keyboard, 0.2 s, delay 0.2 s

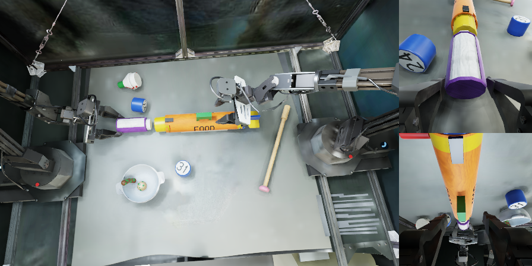R 50 718 307, -68 73 -6, 4 -5 -100, 52. L -290 803 298, 91 42 -2, 2 -11 -99, 52. Camera 835, -1 95 32, 100 1 0

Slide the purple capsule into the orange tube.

R> a6 f6 s1 L> a1 r1 w2 x17
